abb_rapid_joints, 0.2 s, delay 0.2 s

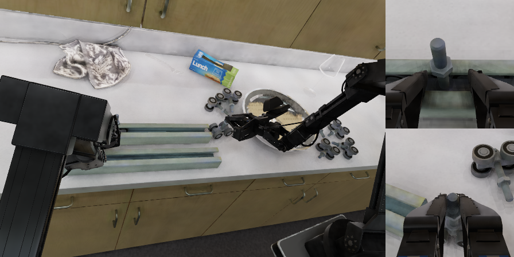R joints -18 45 34 -39 -55 9, 474 -338 97, 86 24 -45, 27 -96 -1, 11. L joints -26 54 11 -26 -37 13, 536 94 49, 84 -12 -53, -15 -99 -1, 40. Camera 29 193 710, 51 -46 -73, -37 -88 30
T_ROB_R: MoveAbsJ [-17.8,45.0,34.0,-39.3,-54.8,8.9], vmax, fine, tool0;
T_ROB_R: g_MoveTo 10.9;
T_ROB_L: MoveAbsJ [-25.7,54.3,11.5,-26.0,-36.6,13.1], vmax, fine, tool0;
T_ROB_L: g_MoveTo 40.3;

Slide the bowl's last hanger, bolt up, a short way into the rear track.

T_ROB_R: MoveAbsJ [-14.4,45.0,33.8,-35.9,-53.8,8.8], vmax, fine, tool0;
T_ROB_R: g_MoveTo 0.0;
T_ROB_L: MoveAbsJ [-25.7,56.3,11.4,-26.6,-35.4,12.9], vmax, fine, tool0;
T_ROB_L: g_MoveTo 40.0;
